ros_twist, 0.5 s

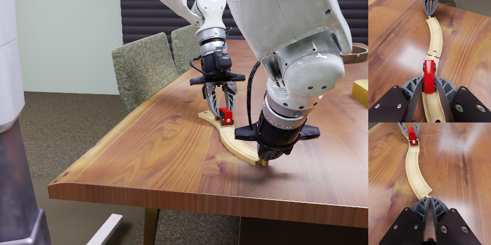R 511 -45 23, 12 57 -81, 98 -19 1, 0. L 491 191 38, 4 -49 -87, -100 -7 0, 20. Camera 226 -636 336, 18 92 -35, 98 -19 0

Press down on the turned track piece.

right_twist: {linear: {x: -0.001, y: 0.000, z: 0.000}, angular: {x: 0.00, y: 0.00, z: 0.00}}
right_gripper: {position: 0.000}
left_twist: {linear: {x: -0.009, y: 0.051, z: -0.001}, angular: {x: 0.01, y: 0.00, z: 0.25}}
left_gripper: {position: 0.000}
